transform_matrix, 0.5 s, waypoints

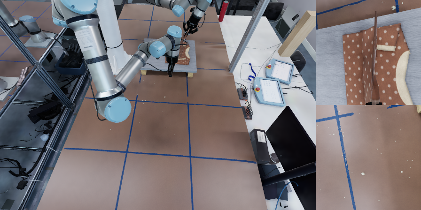R 450 -325 230, 0 1 -100, 19 98 0, 37. L 561 77 269, -34 2 -94, 94 -9 -34, 12. Camera 418 -1121 1002, -4 57 -82, 100 7 0
right matrix: -0.982 0.190 -0.002 0.450 0.190 0.982 0.005 -0.325 0.003 0.005 -1.000 0.230; gripper: 0.037
left matrix: 0.095 0.937 -0.337 0.561 0.995 -0.093 0.024 0.077 -0.009 -0.338 -0.941 0.269; gripper: 0.012

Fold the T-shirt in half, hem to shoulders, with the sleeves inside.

right matrix: -0.982 0.190 -0.001 0.451 0.190 0.982 0.006 -0.325 0.002 0.006 -1.000 0.230
left matrix: 0.092 0.927 -0.365 0.583 0.996 -0.090 0.025 0.075 -0.010 -0.365 -0.931 0.241; gripper: 0.000
